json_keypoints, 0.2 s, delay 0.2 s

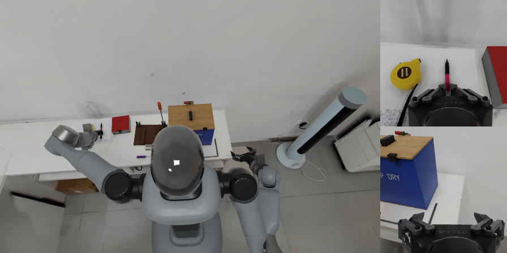R 291 -334 199, 76 24 -60, 27 -96 -5, 102. L 557 601 15, 64 9 -76, 14 -99 0, 9. Camera -182 -24 1323, 49 -2 -87, -4 -100 0
{"right": {"points": [199.4, -362.4, 271.1, 275.1, -275.1, 202.0, 307.4, -392.4, 196.5]}, "left": {"points": [480.0, 590.8, 107.1, 558.8, 586.9, 15.5, 554.8, 615.7, 15.4]}}

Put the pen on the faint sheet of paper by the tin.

{"left": {"points": [480.2, 590.8, 107.1, 560.3, 577.7, 15.6, 553.7, 625.0, 15.5]}}
